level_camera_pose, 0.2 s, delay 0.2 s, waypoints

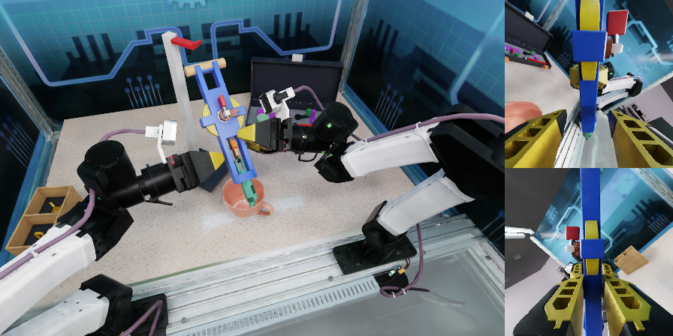R -22 383 426, -95 -26 -19, -32 73 60, 22. L -71 402 376, 89 0 46, 31 -73 -61, 55. Camera 694, 0 75 66, 100 0 0
R494596356405474481468573560022 L482601344589500546531427439055

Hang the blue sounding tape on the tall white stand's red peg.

R494596356405474482468573560000 L486600346589500546531427439056
